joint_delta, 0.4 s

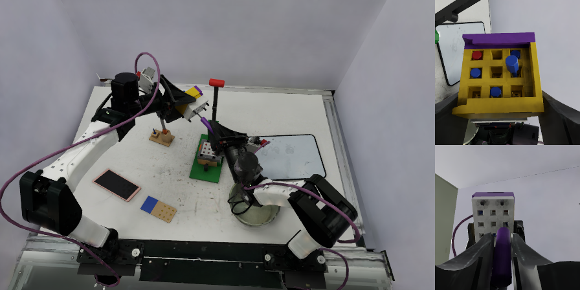R joints 42 91 34 66 23 106, 346 -25 263, 93 34 16, 2 37 -93, 16. L joints -17 88 77 -9 35 -63, 386 58 316, 57 -78 -28, -5 -37 93, 67. Camera -152 -48 935, 54 1 -84, 3 -100 1

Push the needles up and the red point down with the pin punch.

R503511499511498498484 L502504506491519503459
